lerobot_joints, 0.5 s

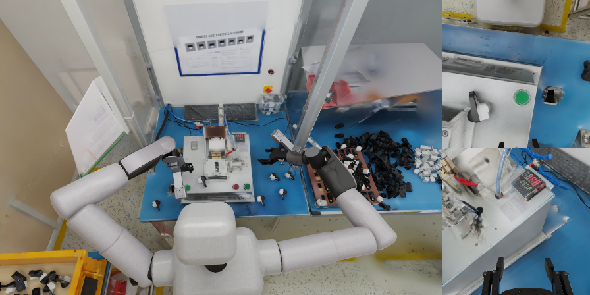R joints -62 95 60 -104 71 31 37, 467 -252 169, 48 61 -63, 77 -64 -4, 59. L joints -142 34 133 -105 -16 -30 -60, 407 119 186, 21 -8 -98, -9 99 -10, 41. Camera -136 -25 1158, 56 -2 -83, -8 -100 -3
{"right_j1.pos": -61.6, "right_j2.pos": 94.9, "right_j3.pos": 60.4, "right_j4.pos": -104.0, "right_j5.pos": 71.5, "right_j6.pos": 31.1, "right_j7.pos": 37.2, "right_grip.pos": 83, "left_j1.pos": -142.2, "left_j2.pos": 33.8, "left_j3.pos": 133.4, "left_j4.pos": -105.3, "left_j5.pos": -16.4, "left_j6.pos": -29.8, "left_j7.pos": -59.9, "left_grip.pos": 58}

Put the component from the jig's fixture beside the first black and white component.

{"right_j1.pos": -61.6, "right_j2.pos": 94.9, "right_j3.pos": 60.4, "right_j4.pos": -104.0, "right_j5.pos": 71.5, "right_j6.pos": 31.1, "right_j7.pos": 37.2, "right_grip.pos": 81, "left_j1.pos": -142.8, "left_j2.pos": 41.3, "left_j3.pos": 129.7, "left_j4.pos": -114.7, "left_j5.pos": -43.4, "left_j6.pos": 13.6, "left_j7.pos": -58.2, "left_grip.pos": 96}
